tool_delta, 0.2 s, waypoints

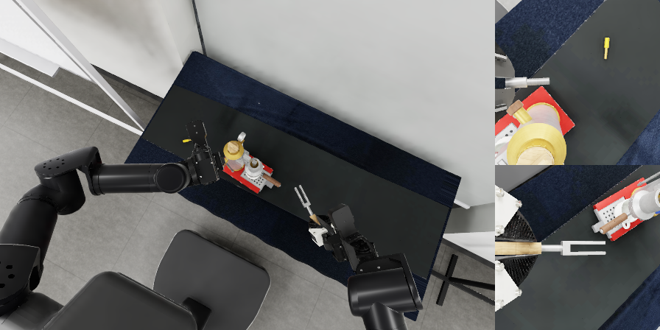R 221 986 59, -17 92 36, 91 0 42, 18. L -128 979 251, -5 97 25, 96 -3 29, 12. Camera 1174, -1 97 25, 100 1 0

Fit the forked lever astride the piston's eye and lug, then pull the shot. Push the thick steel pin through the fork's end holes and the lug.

R527495505505500486482 L493506489497500514488
